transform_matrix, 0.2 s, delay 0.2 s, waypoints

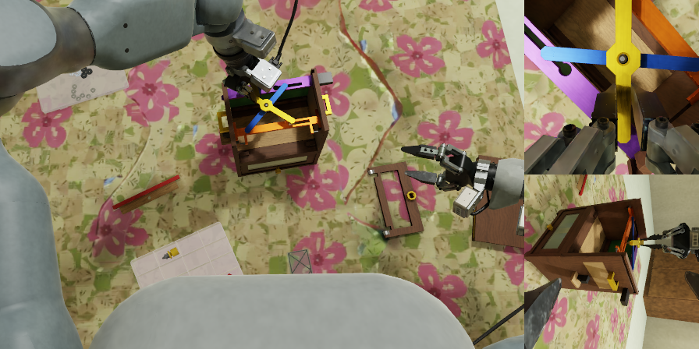R 354 -266 306, 31 88 -35, 19 30 93, 101. L 508 10 260, -15 -21 -97, -83 56 0, 12. Camera 97 6 1200, 26 0 -97, -2 -100 0
right matrix: -0.933 0.186 0.308 0.354 0.353 0.305 0.885 -0.266 0.071 0.934 -0.350 0.306; gripper: 0.101
left matrix: -0.541 -0.828 -0.149 0.508 -0.800 0.561 -0.212 0.010 0.259 0.004 -0.966 0.260; gripper: 0.012

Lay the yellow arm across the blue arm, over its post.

right matrix: -0.931 0.186 0.313 0.354 0.357 0.306 0.882 -0.266 0.069 0.934 -0.352 0.306
left matrix: -0.545 -0.826 -0.146 0.508 -0.797 0.564 -0.215 0.009 0.260 0.000 -0.966 0.256; gripper: 0.000
